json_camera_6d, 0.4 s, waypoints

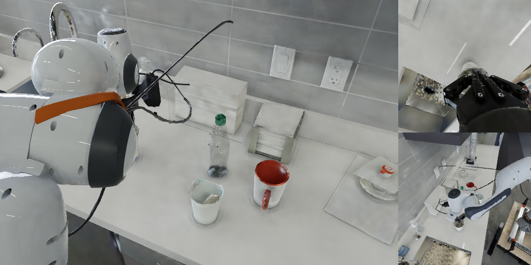R -213 12 1014, 0 76 65, 14 64 -75, 10. Camera 950, 0 -75 -66
{"arm": {"position": [-0.213, 0.012, 1.014], "rotation": [0.991, -0.089, 0.104, 0.137, 0.642, -0.755], "gripper": 0.010}}

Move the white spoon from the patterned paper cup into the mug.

{"arm": {"position": [-0.212, 0.011, 1.025], "rotation": [0.992, -0.085, 0.094, 0.127, 0.653, -0.747], "gripper": 0.000}}
